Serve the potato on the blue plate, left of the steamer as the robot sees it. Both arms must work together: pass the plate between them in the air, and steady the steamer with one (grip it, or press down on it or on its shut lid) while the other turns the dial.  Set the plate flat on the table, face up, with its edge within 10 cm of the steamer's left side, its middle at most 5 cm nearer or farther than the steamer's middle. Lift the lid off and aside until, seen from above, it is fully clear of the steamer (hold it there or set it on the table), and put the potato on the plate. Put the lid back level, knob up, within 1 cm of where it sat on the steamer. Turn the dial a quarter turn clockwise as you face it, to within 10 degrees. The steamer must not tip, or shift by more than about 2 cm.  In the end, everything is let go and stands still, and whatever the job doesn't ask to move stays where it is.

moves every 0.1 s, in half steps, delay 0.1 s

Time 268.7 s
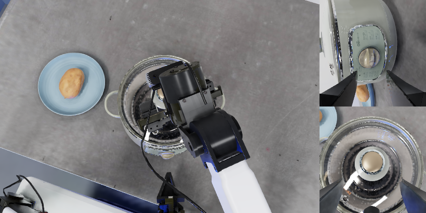C575 R506647292484589543593500536070 L505678253496539592504592461037

R502482499
R500486500
R501486502
R501486502
R501486502
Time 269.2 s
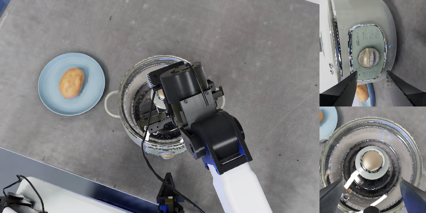C575 R506645292483588544593500536070 L505678253496539592504592461037

R500488500
R500492500
hold
hold
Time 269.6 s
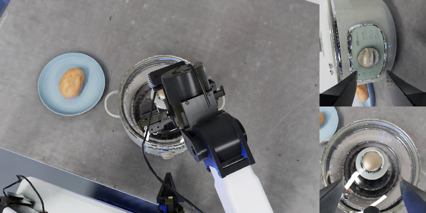C575 R506644292483588545593500536070 L505678253496539592504592461037

hold
hold
hold
hold
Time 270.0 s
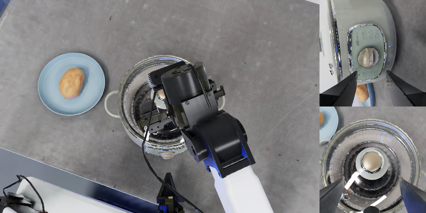C575 R506644292483588545593500536070 L505678253496539592504592461037

hold
hold
hold
hold
